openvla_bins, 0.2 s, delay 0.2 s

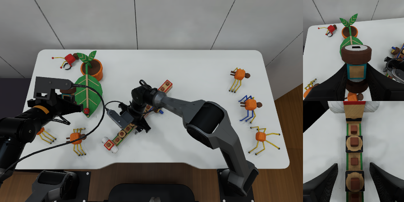R -88 108 839, -25 60 76, -73 -63 26, 66. L -284 -10 652, 8 -32 95, 99 10 -6, 31. Camera 854, 1 -38 -93

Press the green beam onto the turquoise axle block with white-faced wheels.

128 128 128 128 128 127 67 128 128 128 128 128 128 0
